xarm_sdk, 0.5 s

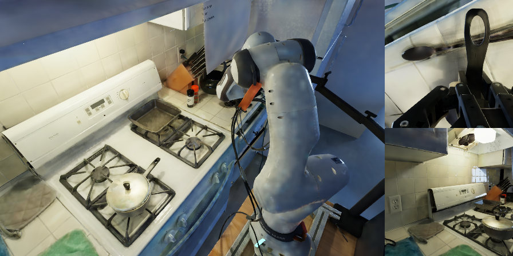R 455 -542 34, 7 -34 -94, 41 87 -28, 23. Camera 31 409 780, 46 -57 -68, -78 -63 0
arm.set_servo_cartesian([454.6, -542.0, 34.1, -163.3, 11.7, 158.2])
arm.set_gripper_position(217)

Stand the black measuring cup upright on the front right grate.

arm.set_servo_cartesian([456.0, -530.1, 75.0, -163.5, 11.8, 160.9])
arm.set_gripper_position(0)
